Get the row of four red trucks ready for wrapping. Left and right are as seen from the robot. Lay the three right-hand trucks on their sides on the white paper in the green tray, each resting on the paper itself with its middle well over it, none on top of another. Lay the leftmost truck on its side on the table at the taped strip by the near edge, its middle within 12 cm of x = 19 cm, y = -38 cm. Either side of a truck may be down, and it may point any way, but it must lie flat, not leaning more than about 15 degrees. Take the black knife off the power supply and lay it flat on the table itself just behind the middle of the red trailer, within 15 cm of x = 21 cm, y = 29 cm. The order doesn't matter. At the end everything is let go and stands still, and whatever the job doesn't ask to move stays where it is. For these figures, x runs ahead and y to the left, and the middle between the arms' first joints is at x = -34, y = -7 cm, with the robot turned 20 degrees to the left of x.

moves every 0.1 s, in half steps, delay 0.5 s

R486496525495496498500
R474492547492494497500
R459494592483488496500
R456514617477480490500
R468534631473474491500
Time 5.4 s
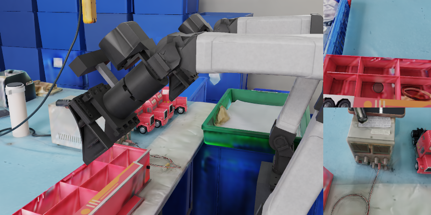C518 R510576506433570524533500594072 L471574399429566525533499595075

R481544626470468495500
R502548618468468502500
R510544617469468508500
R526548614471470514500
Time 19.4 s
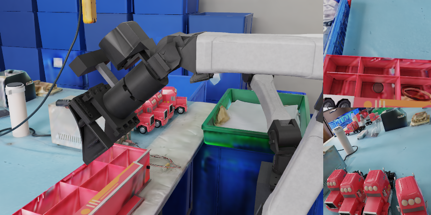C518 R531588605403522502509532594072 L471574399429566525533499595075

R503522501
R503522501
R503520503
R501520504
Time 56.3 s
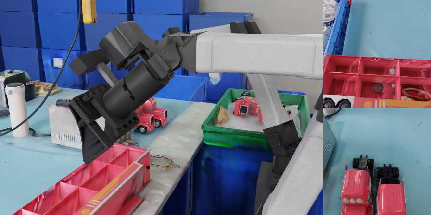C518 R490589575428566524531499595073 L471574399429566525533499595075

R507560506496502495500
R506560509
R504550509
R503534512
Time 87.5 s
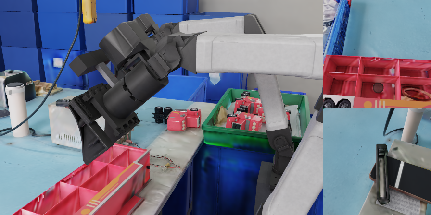C518 R464573513418557503503500600054 L471574399429566525533499595074

R461506509
R432514514
R420524515
R424540509
R434552503500500494500
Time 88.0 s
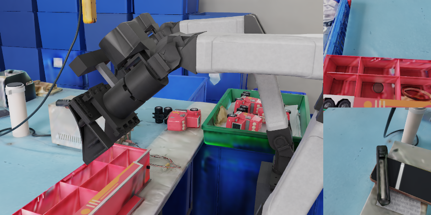C518 R463572513418557502503500600054 L471574399429566525533499595074

R461554498499500492500
R476548499501502493500
R493536499
R497524499
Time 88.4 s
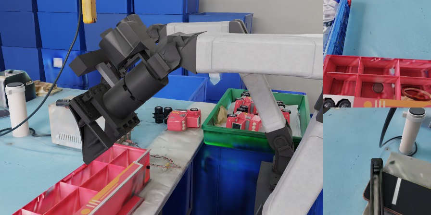C518 R451574517416555503503500600054 L471574399429566525533499595074

R497518499
R497518499
R496512500
R496510500
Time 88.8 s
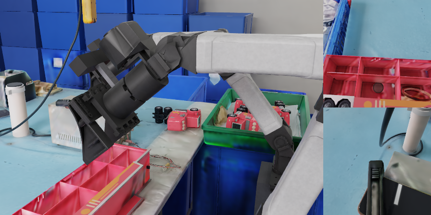C518 R444582518418557501502502600054 L471574399429566525533499595074

R496510500
R496510500
R497508499
hold
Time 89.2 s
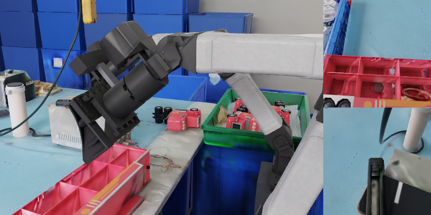C518 R444583517419558501502502600054 L471574399429566525533499595074

hold
R503498501
R504498500
R504498500
R506496500
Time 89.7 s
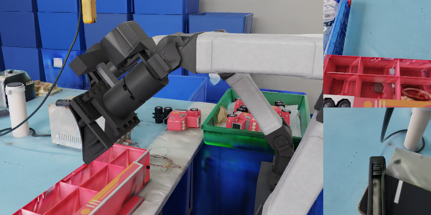C518 R444585517418558502503501600054 L471574399429566525533499595074

R506498500
R506498500
R506498500
R506498500
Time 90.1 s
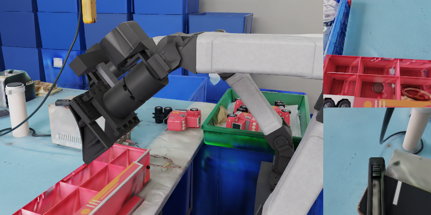C518 R443585517418557502503500600054 L471574399429566525533499595074

R506498500
R506498500
R506498500
R504498500
R504498500
R504498500
R504498499
R504498500
R504498499499500498460
R504498499500500500460
R501498497498498501468
R499498496498498501485
R497498497498498501486
R497498497499498503486
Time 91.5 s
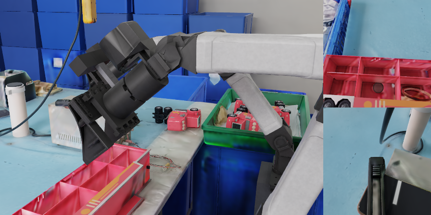C518 R444585518418558504504499600042 L471574399429566525533499595074

R495478498
R495458498496496501490
R499432496
R493410499499496507490
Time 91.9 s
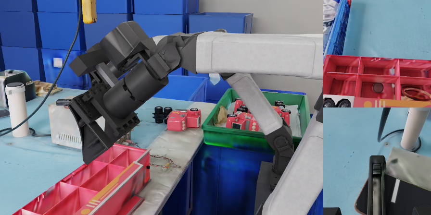C518 R444585518419558504504499600024 L471574399429566525533499595074

R510436494500496506490
R532474489
R564508481495498493490
R580492479
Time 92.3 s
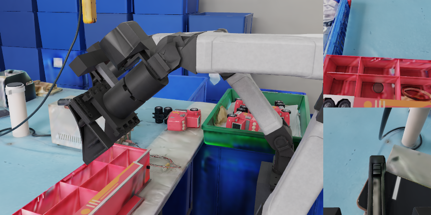C518 R446580517420560503504500600024 L471574399429566525533499595074

R575464483503498512490
R558442490507500523490
R529440501509500529490
R506450509509500529490
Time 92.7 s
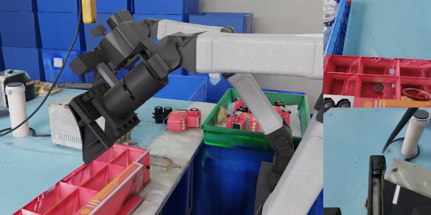C518 R452574514421562501503502600024 L471574399429566525533499595074

R483460516509500527490
R473468519507500523490
R467466520507500523490
R467462520509500522490
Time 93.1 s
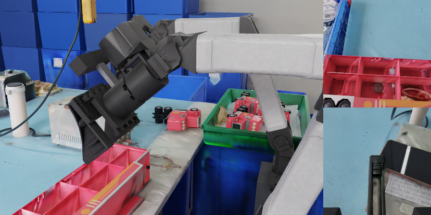C518 R469575508426567499503505600024 L471574399429566525533499595074

R469464519509500522490
R471466518508500520490
R473466517507500519490
R477470513507500517490
